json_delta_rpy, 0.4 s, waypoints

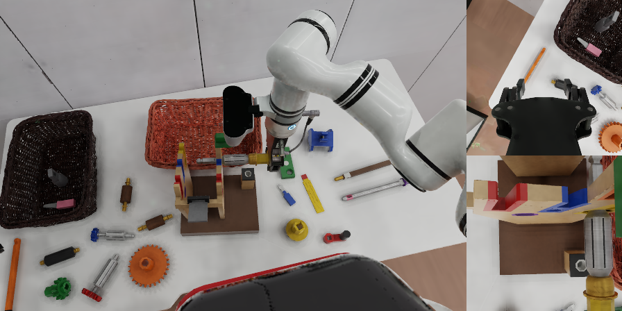R 391 -106 179, 2 2 -100, 99 -16 2, 35. L 302 484 169, 35 11 -93, 48 -88 7, 59. Camera 112 38 792, 44 -10 -89, -21 -98 0

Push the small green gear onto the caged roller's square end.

{"right": {"position": {"x": 4.4, "y": 25.6, "z": 0.7}, "rotation": {"roll": 0.4, "pitch": 0.0, "yaw": 0.1}, "grip": 0.00}, "left": {"position": {"x": -0.1, "y": 0.1, "z": -0.1}, "rotation": {"roll": 0.1, "pitch": 0.1, "yaw": 0.2}}}
